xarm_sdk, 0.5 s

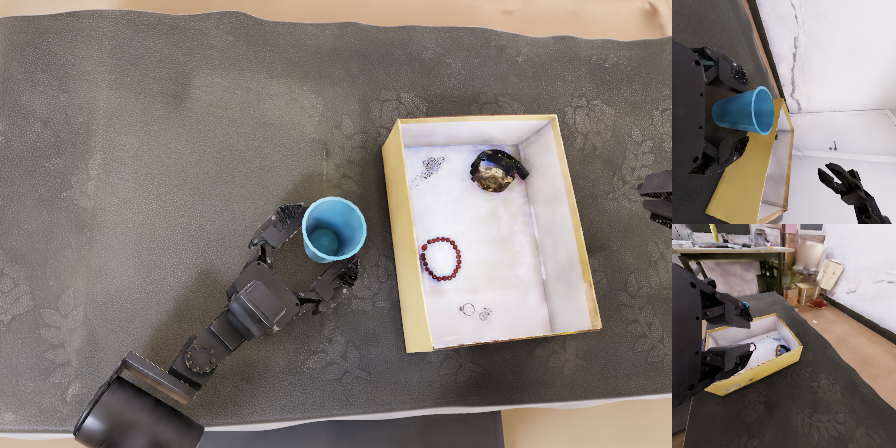R 337 -301 249, 40 58 -71, -28 -66 -70, 29. L 341 54 87, 68 -71 -19, -73 -68 -6, 63. Camera 151 200 856, 25 -19 -95, -5 -98 18
right.set_servo_cartesian([336.8, -300.5, 249.2, -135.5, -5.9, -28.7])
right.set_gripper_position(304)
left.set_servo_cartesian([341.2, 53.5, 87.1, -162.5, -78.7, -64.1])
left.set_gripper_position(652)

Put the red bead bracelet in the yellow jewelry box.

right.set_servo_cartesian([336.7, -300.2, 249.3, -135.5, -5.9, -28.7])
right.set_gripper_position(317)
left.set_servo_cartesian([346.4, 64.4, 39.4, -179.4, -79.9, -46.0])
left.set_gripper_position(529)
